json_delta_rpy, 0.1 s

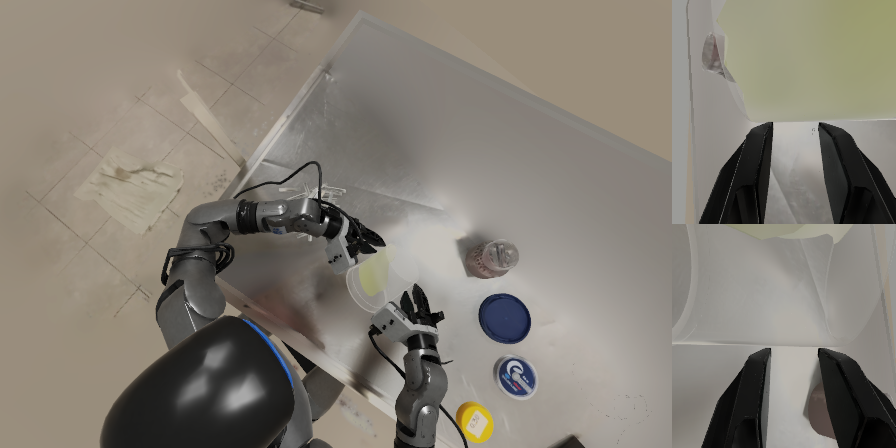R 298 -78 109, 57 61 -56, 70 0 71, 26. L 310 36 110, 45 -74 -50, -62 14 -77, 26. Camera 167 -4 746, 17 20 -96, 75 -66 0

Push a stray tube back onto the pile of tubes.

{"right": {"position": {"x": 0.7, "y": 0.0, "z": -0.1}, "rotation": {"roll": -0.6, "pitch": -4.9, "yaw": 0.1}, "grip": 0.30}, "left": {"position": {"x": 0.7, "y": 0.2, "z": -0.5}, "rotation": {"roll": -0.6, "pitch": -4.9, "yaw": 0.1}}}
